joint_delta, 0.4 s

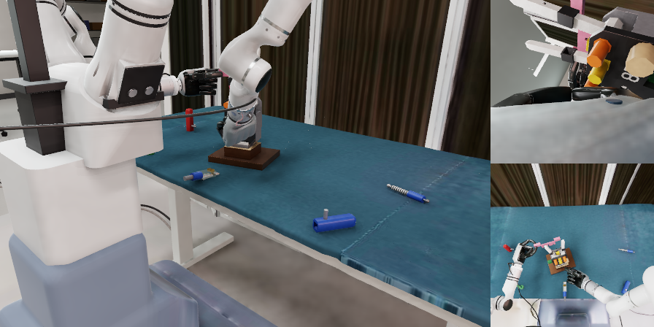R joints 76 -83 -6 -110 -33 48 111, 379 20 177, 60 69 40, 42 14 -90, 0, tips -6 103 109, -25 105 143, -24 69 86, -40 74 73, -55 78 62. L joints -36 -91 -15 -77 70 67 -63, 488 161 237, 29 -93 25, 95 30 1, 11, tips -13 98 114, 3 112 147, 10 72 83, 28 75 80, 45 79 71. Camera -314 -648 377, 70 63 -35, 67 -74 0

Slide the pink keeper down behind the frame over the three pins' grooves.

R519494535483587489523500i500500500 L484459488490477510551489t500500500i500500500
